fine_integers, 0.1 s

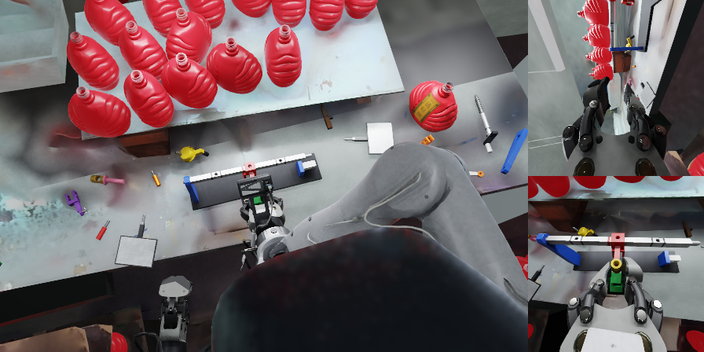R 436 -17 121, 88 4 -47, 2 -100 -5, 17. L 272 186 151, 95 -26 -17, -17 2 -98, 23. Camera 163 35 1042, 31 -8 -95, -26 -97 0
43552,-1693,12123,-26504,218,-15833,1741,27211,18607,15082,-12081,15305,-13175,2303

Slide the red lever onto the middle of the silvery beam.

43574,-1530,12217,-26473,125,-15875,0,27193,18607,15070,-12085,15307,-13174,2415
